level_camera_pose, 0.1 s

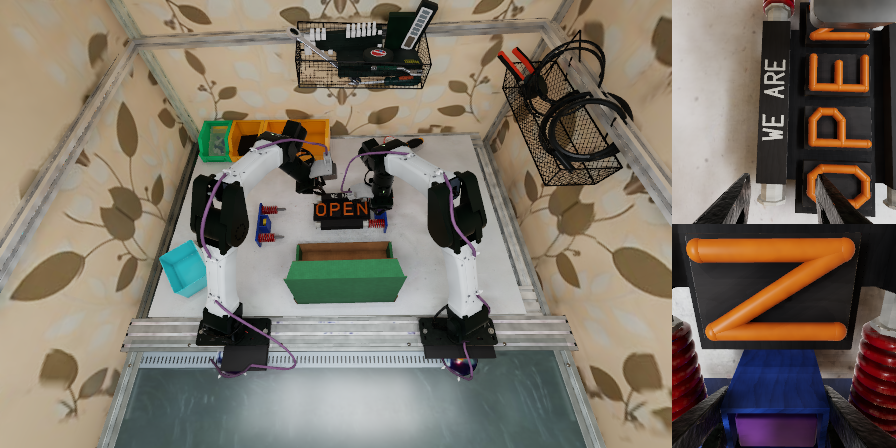R 110 775 491, -1 100 -1, -1 1 100, 44. L -69 720 531, 53 85 4, 2 3 -100, 34. Camera 840, -3 87 49, 100 4 0
R527694373499600499499501600044 L483680383553585504502503400034

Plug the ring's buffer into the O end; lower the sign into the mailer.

R527694373499600499499501600000 L469683377537593504504503400034
